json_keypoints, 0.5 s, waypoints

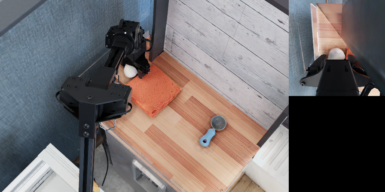R 339 207 19, 2 -1 -100, 4 -100 1, 48. Camera 12 -133 853, 31 29 -91, 68 -73 0
{"arm": {"points": [337.0, 207.4, 139.2, 337.4, 240.7, 19.0, 340.3, 172.7, 19.4]}}

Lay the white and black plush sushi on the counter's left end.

{"arm": {"points": [336.7, 205.6, 187.9, 336.4, 240.5, 68.0, 339.6, 171.5, 67.8]}}
